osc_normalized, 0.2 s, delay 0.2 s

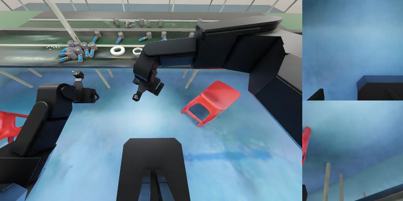R 503 26 138, 28 -8 -96, 52 85 8, 94. L 455 334 119, 43 0 -90, 0 -100 0, 57. Base. Camera 217 21 511, 48 -1 -88, -1 -100 1

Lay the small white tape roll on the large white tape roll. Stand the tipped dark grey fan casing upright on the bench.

[0.000, 0.000, 0.000, 0.000, 0.000, 0.000, -0.90, 0.000, 0.000, 0.000, 0.000, 0.000, 0.000, -0.15, 0.060, -0.016, 0.000]
